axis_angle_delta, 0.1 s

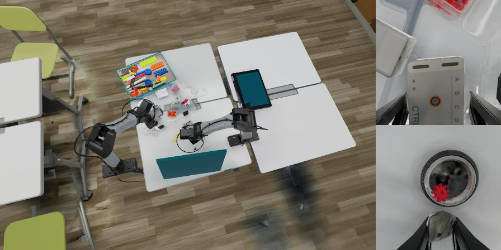R 80 -101 18, 13 -2 -99, 42 -91 7, 25. L 254 138 27, 15 -32 -93, -94 -35 -3, 66. Camera -166 31 1160, 28 -9 -96, -23 -97 2

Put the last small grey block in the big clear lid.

right position: 0.1 0.6 1.5; rotation: 1.00 -0.08 0.01 1.7; gripper: 1.9
left position: 0.5 -0.1 1.6; rotation: -0.59 -0.81 0.01 1.6; gripper: 6.8
